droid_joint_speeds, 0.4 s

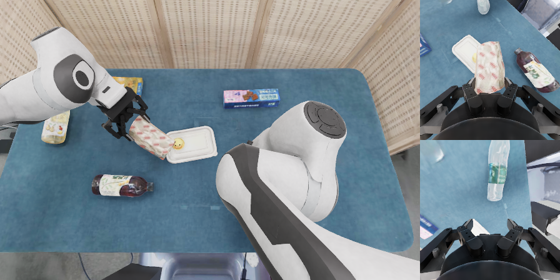R joints -4 -3 23 -144 24 139 61, 423 -72 161, -7 24 -97, -95 27 13, 85. L joints 33 25 -26 -115 -11 121 88, 537 258 114, -22 -38 -90, -88 48 1, 69. Camera 287 1 760, 35 3 -94, 12 -99 1

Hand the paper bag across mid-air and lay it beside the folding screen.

[-0.09, -0.11, -0.13, -0.15, -0.01, -0.11, -0.17, 0.00, 0.01, 0.30, 0.05, 0.36, 0.19, -0.28, 0.25, 0.39]
